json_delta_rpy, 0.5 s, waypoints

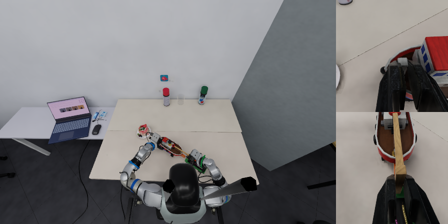R 254 -66 104, 49 71 -51, 82 -57 0, 10. L 383 127 114, 71 -49 -51, -57 -82 -1, 11. Camera -72 47 1008, 63 2 -78, 0 -100 -3

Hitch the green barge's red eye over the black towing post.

{"right": {"position": {"x": 0.0, "y": 0.8, "z": -3.1}, "rotation": {"roll": 0.2, "pitch": 0.0, "yaw": 0.0}, "grip": 0.00}, "left": {"position": {"x": -0.1, "y": -0.1, "z": 0.0}, "grip": 0.00}}
